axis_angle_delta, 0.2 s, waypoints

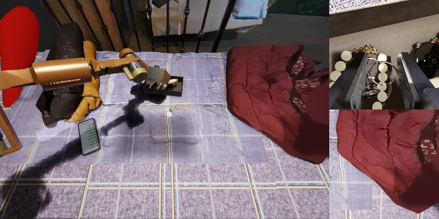R 428 -460 327, 28 0 -96, 2 -100 1, 84. L 602 30 52, 37 -31 -88, -38 -91 16, 18. Camera 170 2 586, 45 0 -89, 0 -100 0

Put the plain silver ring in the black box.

right position: 0.1 -0.2 0.1
left position: 0.2 -0.2 -0.7; rotation: -0.26 -0.91 0.32 1.2; gripper: 1.7
